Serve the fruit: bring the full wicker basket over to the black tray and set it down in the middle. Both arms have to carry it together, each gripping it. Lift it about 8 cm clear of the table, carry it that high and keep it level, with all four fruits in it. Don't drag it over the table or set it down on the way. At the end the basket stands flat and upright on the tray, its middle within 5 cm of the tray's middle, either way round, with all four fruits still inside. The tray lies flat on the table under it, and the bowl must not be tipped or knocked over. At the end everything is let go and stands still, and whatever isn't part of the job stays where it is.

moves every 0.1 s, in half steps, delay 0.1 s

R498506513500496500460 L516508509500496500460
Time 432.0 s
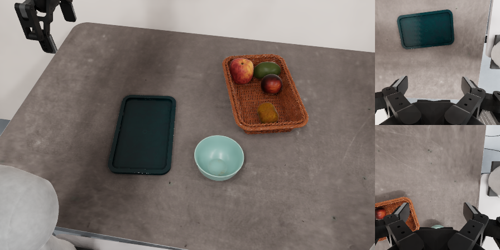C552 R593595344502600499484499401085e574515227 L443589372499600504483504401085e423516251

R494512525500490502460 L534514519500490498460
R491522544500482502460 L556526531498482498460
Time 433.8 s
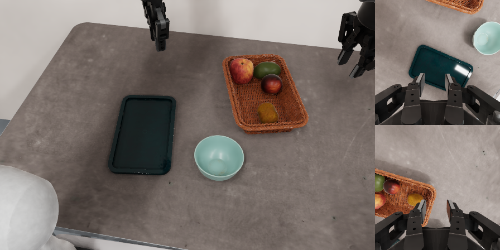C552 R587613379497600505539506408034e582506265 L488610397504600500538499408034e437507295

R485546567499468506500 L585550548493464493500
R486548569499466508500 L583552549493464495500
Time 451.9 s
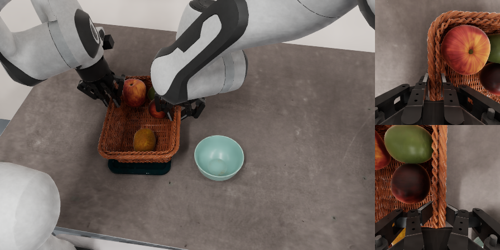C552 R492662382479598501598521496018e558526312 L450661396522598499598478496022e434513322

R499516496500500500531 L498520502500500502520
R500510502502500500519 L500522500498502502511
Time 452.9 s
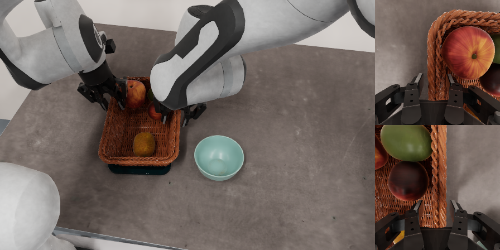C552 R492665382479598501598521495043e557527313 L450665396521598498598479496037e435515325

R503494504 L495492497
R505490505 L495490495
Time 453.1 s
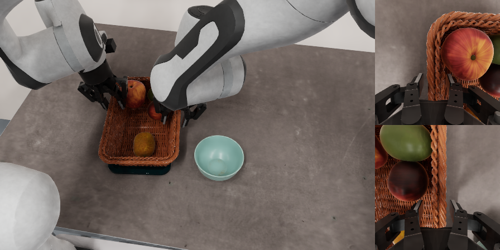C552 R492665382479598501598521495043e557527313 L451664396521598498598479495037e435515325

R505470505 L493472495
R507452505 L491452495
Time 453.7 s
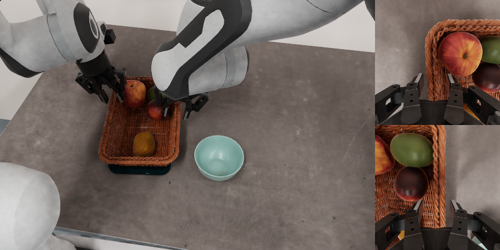C552 R493654385479598502598521496043e560523308 L450654398520598499598480493037e433511316

R502378486 L492380479500494498500
R501424482 L492426477498494498500
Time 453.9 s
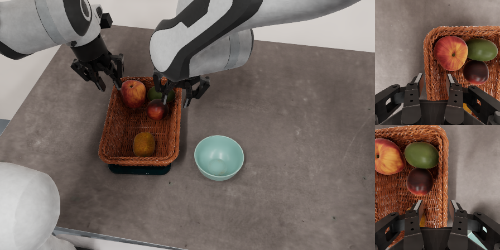C552 R493643385480598503598520497043e562519303 L450642399521598500598480492037e432509308

R499466480494502501500 L492468475496494499500
R497492480492502501500 L491496473494494501500
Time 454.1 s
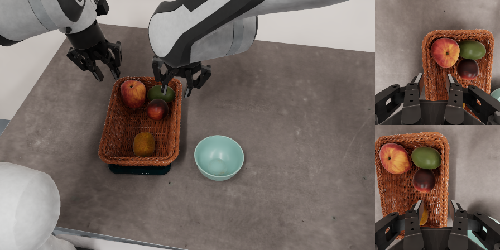C552 R494639385480598504598520498043e563517300 L450638399521598501597479492037e432508304

R497498480492502501500 L491504473494494501500
R495496483494504503500 L492502475494494501500
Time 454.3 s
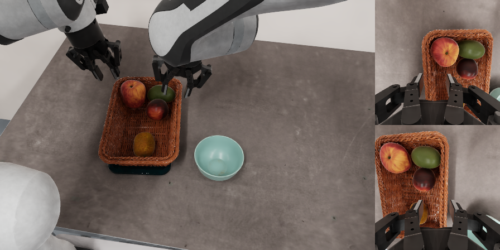C552 R494639384481598502598519498043e563517300 L450639398521598500598479494037e432508304

R494494487494504503500 L492500479496496501500
R494494489496502503500 L494496487
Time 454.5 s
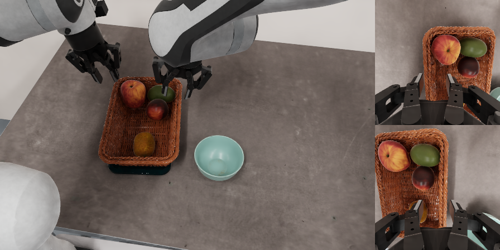C552 R494639383480598501598520496043e563517300 L450640397521598499598479495037e432508304

R497494492 L497492492
R499492496 L499490494
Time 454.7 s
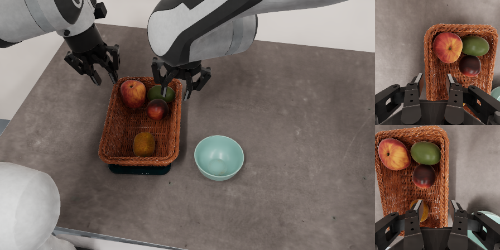C552 R493639383480598501598520496043e563517300 L449640396521598498598479495037e432507303

R500492498 L499490496
R502492500 L500494498
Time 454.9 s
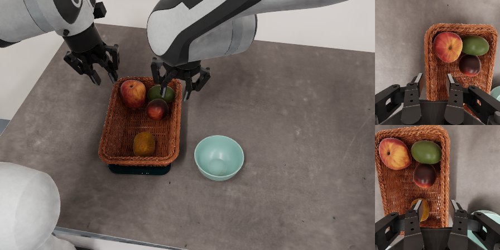C552 R493639383480598501598520496043e563517300 L449639396521598499598479495037e432507302

R502494500
R502496500
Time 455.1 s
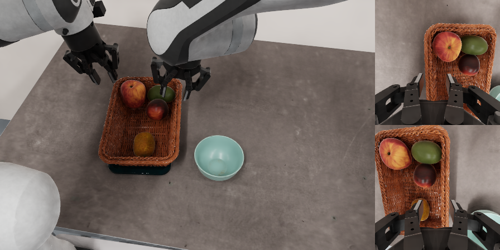C552 R493639383480598501598520496043e563517300 L449638396521598499598479495037e431507301

hold
hold
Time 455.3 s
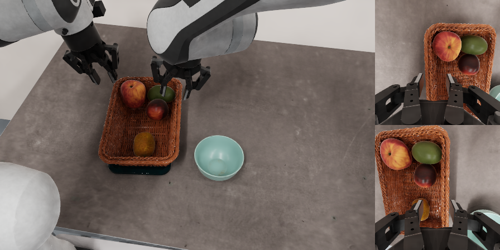C552 R493638383480598501598520496043e563517300 L449638395521598499598479495037e431507301

hold
hold
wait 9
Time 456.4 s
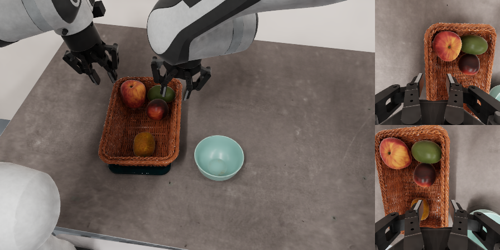C552 R493639382480598501598520496043e563517300 L449638395521598499598479495037e431507301

hold
hold
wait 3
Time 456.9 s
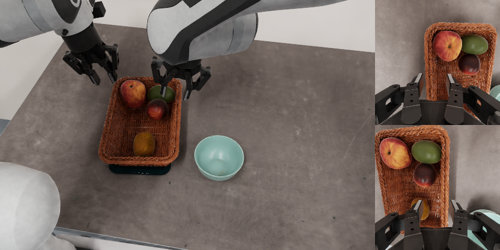C552 R493639382480598501598520496043e563517300 L449639395521598499598479495037e431507302

L501498504
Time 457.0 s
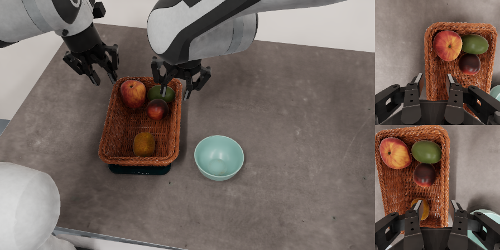C552 R493639382480598501598520496043e563517300 L449639395521598499598479495037e431507302

done
